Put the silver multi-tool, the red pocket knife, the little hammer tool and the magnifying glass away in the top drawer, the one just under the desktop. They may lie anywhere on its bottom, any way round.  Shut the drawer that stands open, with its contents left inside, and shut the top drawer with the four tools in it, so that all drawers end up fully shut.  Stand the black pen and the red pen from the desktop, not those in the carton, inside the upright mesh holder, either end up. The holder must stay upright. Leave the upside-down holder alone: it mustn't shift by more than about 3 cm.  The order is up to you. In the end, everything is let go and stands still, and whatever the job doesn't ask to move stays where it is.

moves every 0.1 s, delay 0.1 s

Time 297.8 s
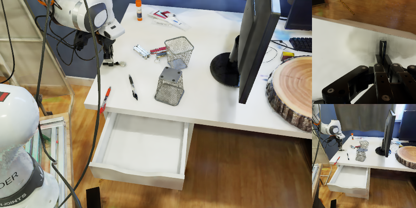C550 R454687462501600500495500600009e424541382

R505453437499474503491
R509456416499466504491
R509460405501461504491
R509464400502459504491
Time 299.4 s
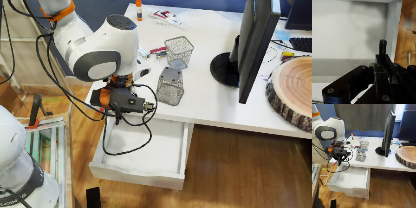C550 R471673378487599499401487509009e442510340

R500588486500488499491
R498592497500493500491
R497593505500496500491e578591544
R499583508
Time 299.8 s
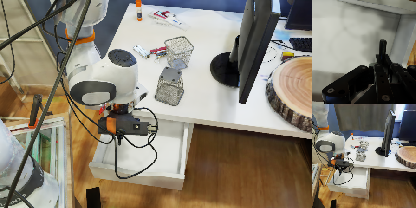C550 R470695372487599499401487496009e461525353

R501572509
R503555508
R505541507
R506528506
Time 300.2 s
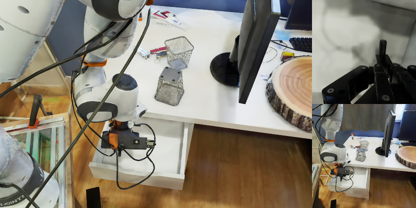C550 R468716374486599498401486497009e475547361

R507520504501498498491
R508511502501498498491
R508504501501498498491
R508500500501498497516
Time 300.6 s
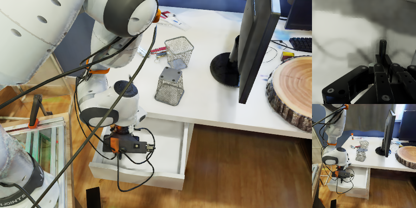C550 R468723375485599498401485497009e478555363

R508498499501498497516
R508498499501498498516
R508498497501498498508
R509498497500498498500
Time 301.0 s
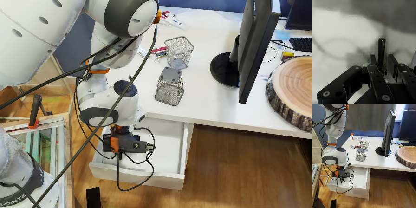C550 R467723376485599499401485497025e478555363

R509498497500498498500
R508498497500498498500
R508498497500498498500
R508498497500498498500
R508498497500498498500
R508498497500498498500
R508498497500498498500
R506498497
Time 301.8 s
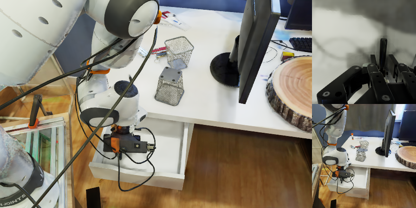C550 R468723376486599499401486496025e479555362

R504498497
R502498498
R500498499
R500498499
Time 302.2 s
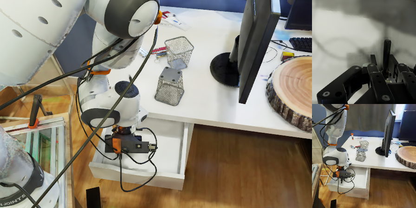C550 R470723375487599499401487495025e479555362

R500498499
R500498499
R500498499
R500498499
R500498499
R499498499
R499498499
R500488498
R500479497
R502456495
R502435492
R502414496500499501500
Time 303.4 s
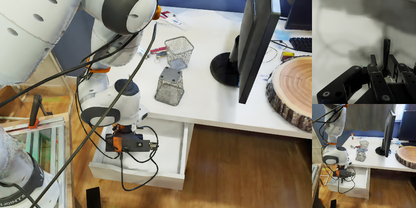C550 R472717375489599499401489494025e475547360

R501401499
R500397515499497501500
R498398529500495500500
R494410550501493500507
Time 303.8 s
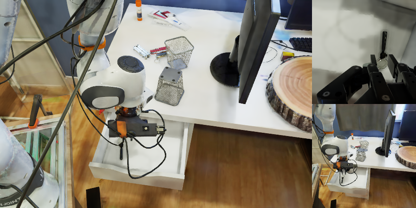C550 R477696377489599499401489491025e462528356

R491424562501491500507
R493443569500490500511
R499458575499490500505
R504473581499490499509
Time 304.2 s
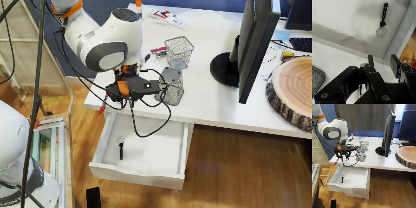C550 R477674396492600500403492478035e442514350

R507483585499489499500
R508492588498488499508
R509500590498488499500
R509506593497488499509
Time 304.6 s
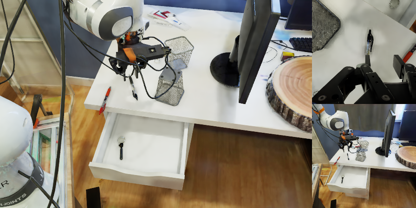C550 R480665421495600501406496465044e439516354

R508510595497488499505
R506513597498487499509
R506514599498487499500e515558552
R505516595498487499508e515562549
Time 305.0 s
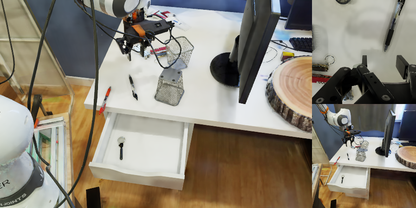C550 R484664447498600501412499452053e441525366

R505518591498488499500
R506522579498490500505
R505526569499492501500
R504534549499494501500
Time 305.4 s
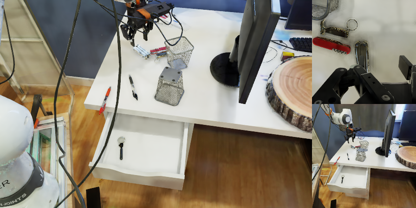C550 R486666471501600500419501441060e444540377

R502541533499496502500
R500540519498498502500
R498536511498499503500
R497524508499500503500
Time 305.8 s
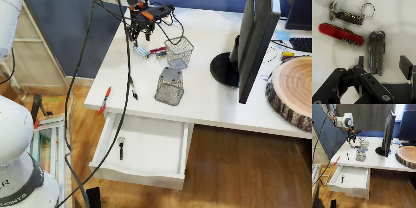C550 R488677480503600500421502438060e445553383

R496514507499500503500
R495506506499500503500
R494503506499500503500
R494503504499500503500
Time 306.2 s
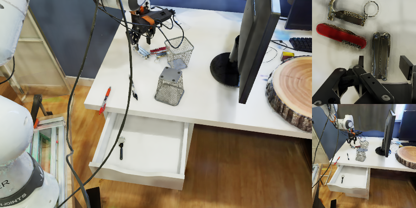C550 R489679481503600500421502438060e446556385

R493504503499500503500
R493505502499500503500
R493506501499500503500
R493506501499500503500
R493506501499500503500
R493506501499500503500
R493505501499500503500
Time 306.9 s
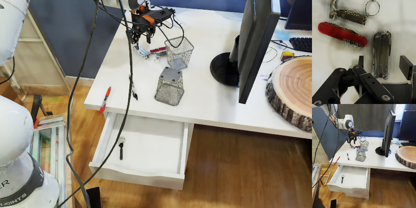C550 R489679481503600500421502438060e446556385

R495505501499500503500
R497503501
R498501501
R498501501
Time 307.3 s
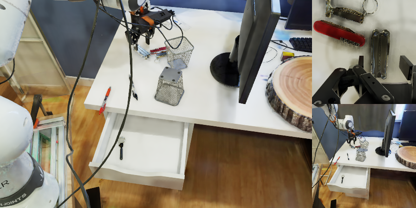C550 R488680481501600500421501438060e447557385

R498501501
R498501501
R498501501
R497501501
R498501501
hold
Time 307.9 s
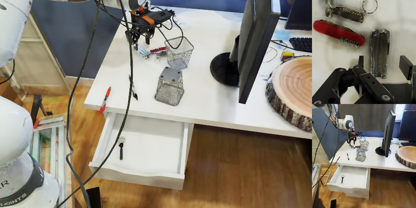C550 R487680482500600500421500438060e447557385

hold
hold
hold
hold
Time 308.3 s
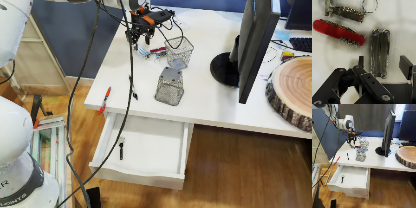C550 R487680482500600499421500438060e447558385

R499507500
R499514500500502500500
R499519500
R499521501500503500500
R499517503501503500500
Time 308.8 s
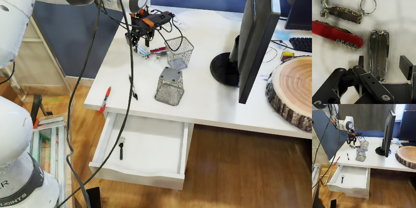C550 R487684481500600498422499438060e447560385

R500512505501504500500
R500508506502504500500
R500506505502503500500
R500504505502503500460
